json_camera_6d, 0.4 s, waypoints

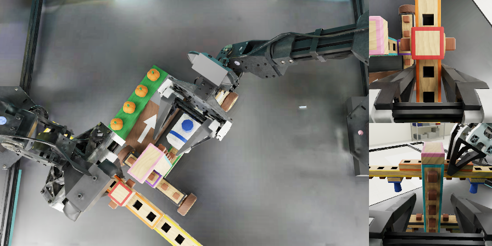R -28 33 608, -61 78 -16, -79 -58 19, 50. L -136 110 595, 43 49 76, -62 77 -15, 31. Camera 774, -4 -25 -97
{"right": {"position": [-0.028, 0.033, 0.608], "rotation": [-0.050, -0.243, -0.969, -0.794, -0.579, 0.187], "gripper": 0.050}, "left": {"position": [-0.136, 0.110, 0.595], "rotation": [0.658, 0.408, -0.633, -0.621, 0.770, -0.149], "gripper": 0.031}}

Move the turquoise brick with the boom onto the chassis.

{"right": {"position": [-0.028, 0.033, 0.608], "rotation": [-0.052, -0.245, -0.968, -0.793, -0.579, 0.189], "gripper": 0.050}, "left": {"position": [-0.128, 0.107, 0.596], "rotation": [0.670, 0.387, -0.634, -0.612, 0.771, -0.177], "gripper": 0.000}}
